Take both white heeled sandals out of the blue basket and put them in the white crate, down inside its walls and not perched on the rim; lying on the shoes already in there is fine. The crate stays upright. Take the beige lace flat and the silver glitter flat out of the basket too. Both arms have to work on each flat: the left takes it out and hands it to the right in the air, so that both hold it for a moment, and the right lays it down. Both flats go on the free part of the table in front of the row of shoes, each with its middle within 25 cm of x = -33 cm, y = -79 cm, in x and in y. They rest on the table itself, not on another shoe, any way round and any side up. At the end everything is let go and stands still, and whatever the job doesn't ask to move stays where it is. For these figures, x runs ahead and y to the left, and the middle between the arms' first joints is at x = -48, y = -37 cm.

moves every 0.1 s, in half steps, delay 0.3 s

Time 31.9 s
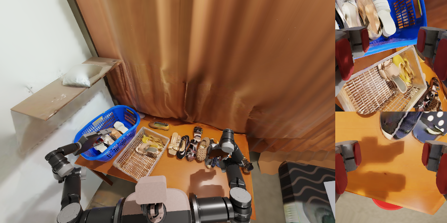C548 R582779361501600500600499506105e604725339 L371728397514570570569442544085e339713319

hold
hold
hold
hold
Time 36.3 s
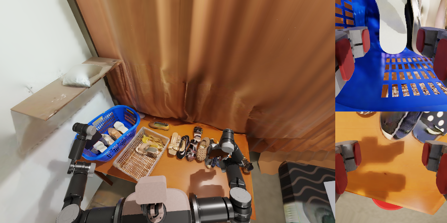C548 R582779361501600500600499506105e604725339 L343777398492598518563491577085e353706328

hold
hold
hold
hold
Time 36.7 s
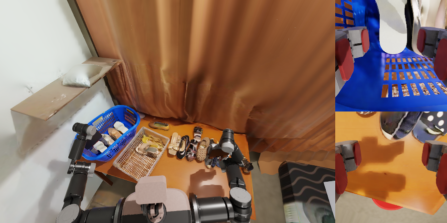C548 R582779361501600500600499506105e604725339 L343777398492598518563491577085e353706328

hold
hold
hold
hold
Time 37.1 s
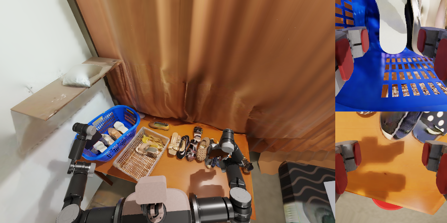C548 R582779361501600500600499506105e604725339 L343777398492598518563491577084e353706328

hold
hold
hold
hold
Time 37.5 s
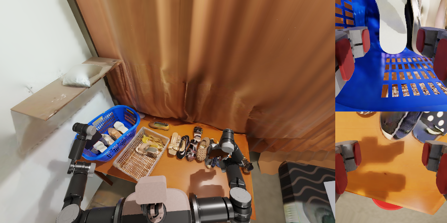C548 R582779361501600500600499506105e604725339 L343777398492598518563491577084e353706328

hold
hold
hold
hold
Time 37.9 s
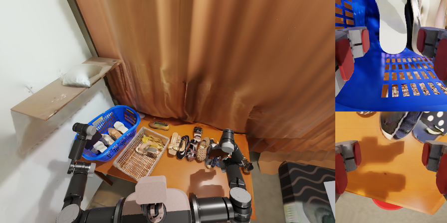C548 R582779361501600500600499506105e604725339 L343777398492598518563491577086e353706328

hold
hold
hold
hold
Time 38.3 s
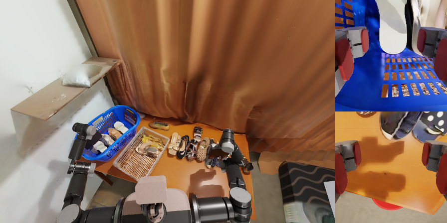C548 R582779361501600500600499506105e604725339 L343777398492598518563491577083e353706328

hold
hold
hold
hold
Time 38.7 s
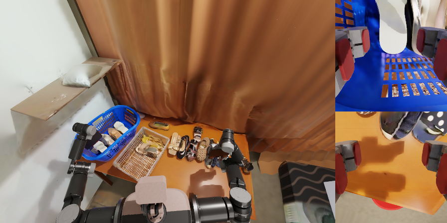C548 R582779361501600500600499506105e604725339 L343777398492598518563491577084e353706328

hold
L497538510e502518500
L493606522e498556498
L491622515e498564494
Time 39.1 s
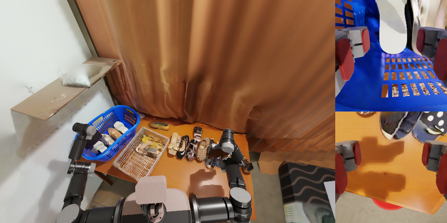C548 R582779361501600500600499506105e604725339 L343777398492598518563491577085e353707328

L496566502e500532496
L500516500
hold
hold
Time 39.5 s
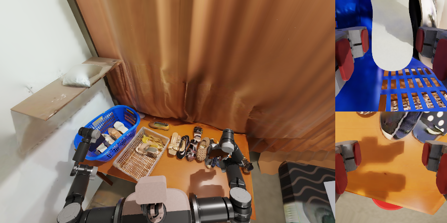C548 R582779361501600500600499506105e604725339 L341795401492598518563492577084e353715328

hold
L500500500500498500460
L500500500500500500460
L500500500500500500460
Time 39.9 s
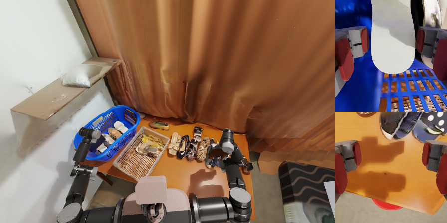C548 R582779361501600500600499506105e604725339 L342795402492598518563491577084e353716328

L500500500500500500467
L500500500500500500467
L500500500500500500467
hold
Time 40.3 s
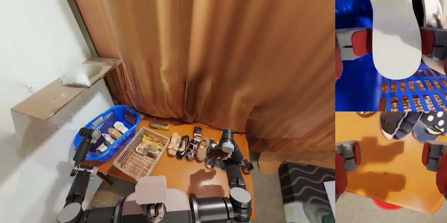C548 R582779361501600500600499506105e604725339 L342795402492598518563491577042e353715328

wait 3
L498486498
L496474496
L498452498502498502490
L500438498504498504490
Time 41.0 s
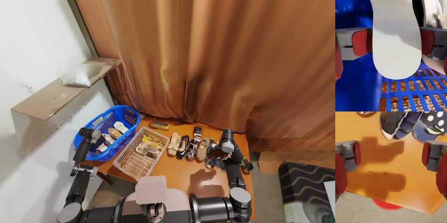C548 R582779361501600500600499506105e604725339 L341794402492598518563491577043e353715328

L506416506510498507490
L511402511513498511490
L521400517515496513490
L529402522517496515490
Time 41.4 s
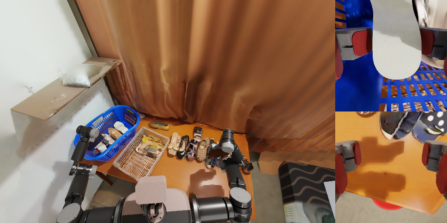C548 R582779361501600500600499506105e604725339 L341784401489597520563491577043e354711328

L534404528521496519490
L536408530523494519490
L540416533523496519490
L540422533521496519490e559496516
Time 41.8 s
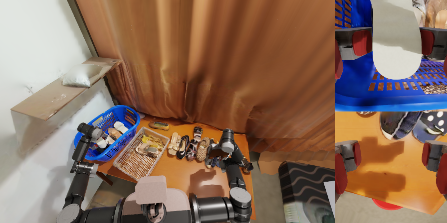C548 R582779361501600500600499506105e604725339 L346763404478593530561489579043e358707330

L532442526517496515490e555500513
L527458520513498511490
L513480509508498506490
L506496502
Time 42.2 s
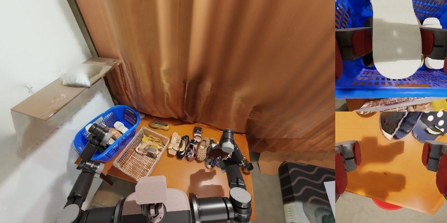C548 R582779361501600500600499506105e604725339 L353746411464583543559485579043e367705333

hold
hold
hold
L524502501500504496490e506500500
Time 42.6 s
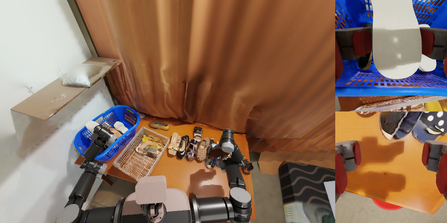C548 R582779361501600500600499506105e604725339 L356742413461579546559483579043e372705334

L590508502503512488490e522502503
L673512495503520476490e544506505
L736512475504528468490e564508504
L768508445502534464490e574512503
L768502413498538464490e578512497
L745494389496538466490e577508493
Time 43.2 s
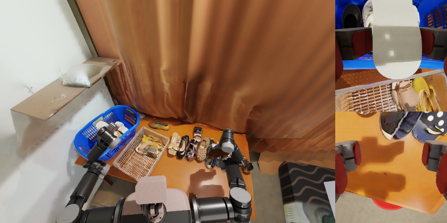C548 R582779361501600500600499506105e604725339 L381744411476582551564474572043e378706335

L702488384494534472490e567506490
L647488399495526480490e553502489
L584492435497516488490e530502494
L530498474498508496490e512502497
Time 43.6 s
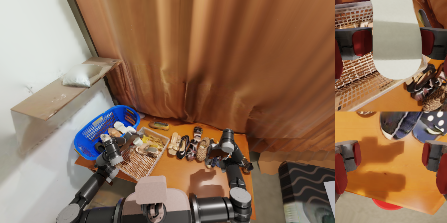C548 R582779361501600500600499506105e604725339 L434743392511585552571457555043e393708334

L504500496
hold
hold
hold
